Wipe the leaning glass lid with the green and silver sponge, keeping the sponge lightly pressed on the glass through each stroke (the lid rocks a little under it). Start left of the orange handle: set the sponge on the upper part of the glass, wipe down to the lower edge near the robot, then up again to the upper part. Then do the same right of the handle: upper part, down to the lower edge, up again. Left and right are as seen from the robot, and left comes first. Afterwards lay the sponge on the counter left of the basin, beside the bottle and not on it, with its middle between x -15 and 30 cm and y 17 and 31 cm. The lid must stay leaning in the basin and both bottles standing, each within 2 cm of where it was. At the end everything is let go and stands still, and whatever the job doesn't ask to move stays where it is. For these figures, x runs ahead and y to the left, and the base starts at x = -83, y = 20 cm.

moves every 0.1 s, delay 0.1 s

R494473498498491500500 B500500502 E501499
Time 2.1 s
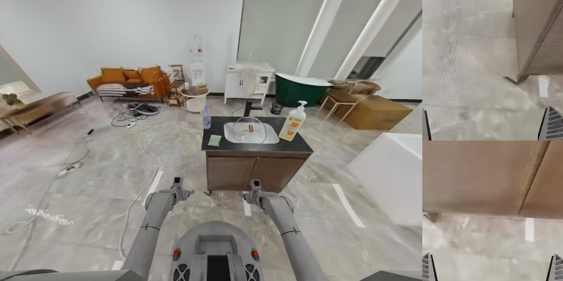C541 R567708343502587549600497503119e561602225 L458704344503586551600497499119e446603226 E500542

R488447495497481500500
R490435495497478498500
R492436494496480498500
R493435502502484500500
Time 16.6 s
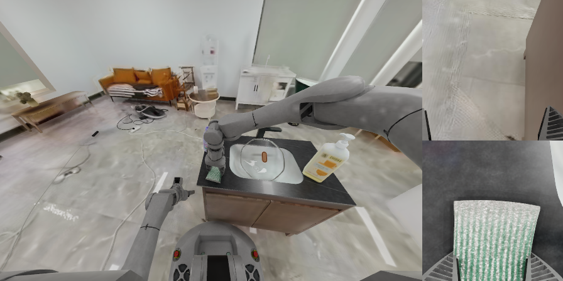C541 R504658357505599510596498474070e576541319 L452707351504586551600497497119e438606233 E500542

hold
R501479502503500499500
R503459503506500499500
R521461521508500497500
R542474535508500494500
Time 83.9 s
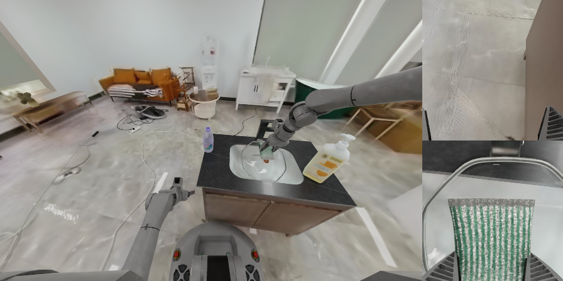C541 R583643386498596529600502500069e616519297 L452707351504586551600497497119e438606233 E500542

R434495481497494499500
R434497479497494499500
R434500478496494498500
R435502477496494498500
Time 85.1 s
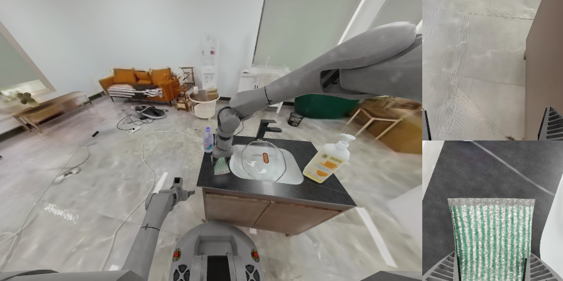C541 R509646361499599512598498521069e579522320 L452707351504586551600497497119e438606233 E500542

R482529492495499499500e477534503
R490523494496500500500e488529500
R496517495
R498507499
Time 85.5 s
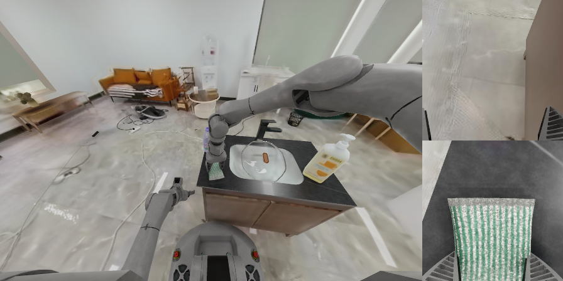C541 R503656359501600506598498522069e570532321 L452707351504586551600497497119e438606233 E500542

R498501500
R498499500
R498499500
R498499500
R498499500
R498499500
hold
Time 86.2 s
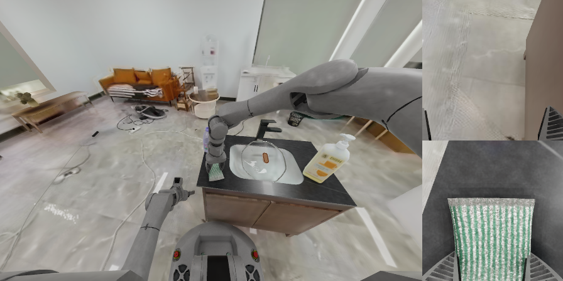C541 R503657359501600505598498522069e570533321 L452707351504586551600497497119e438606233 E500542

R499500500500500500530
R499500500500500500530
R500500500500500500516
hold
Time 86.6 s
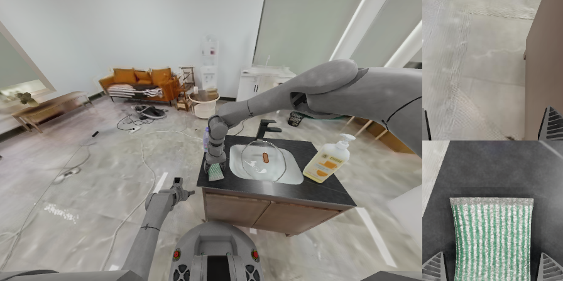C541 R503657359501600505598498522096e570533321 L452707351504586551600497497119e438606233 E500542

hold
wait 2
R500486500500500500509
R500472499501500500509
R502461495505500501512
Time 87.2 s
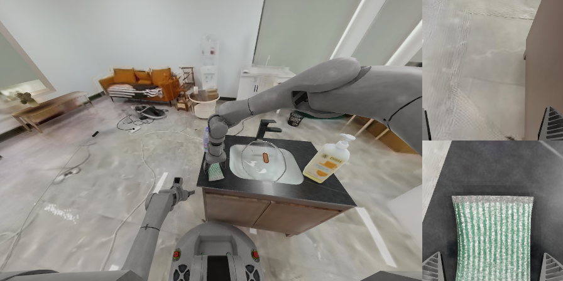C541 R503654358501600505597498522103e571531321 L452707351504586551600497497119e438606233 E500542

R504457490509500501508
R505454485512501502511
R505454484513501503508
R504471492508500502505
